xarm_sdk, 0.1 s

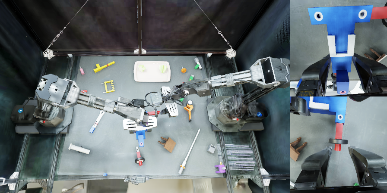R 2 -97 108, -10 46 -88, 98 21 0, 33. L -99 1 80, 1 -1 -100, 8 -100 1, 44. Camera -319 -5 974, 41 -2 -91, -2 -100 2
right.set_servo_cartesian([1.7, -97.2, 107.6, -179.7, -27.9, 101.8])
right.set_gripper_position(458)
left.set_servo_cartesian([-99.4, 1.1, 80.4, 179.7, -0.3, 4.6])
left.set_gripper_position(611)

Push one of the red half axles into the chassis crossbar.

right.set_servo_cartesian([5.9, -103.4, 124.8, -180.2, -28.0, 101.5])
right.set_gripper_position(463)
left.set_servo_cartesian([-98.7, 4.6, 82.3, 180.2, -0.1, 1.0])
left.set_gripper_position(0)
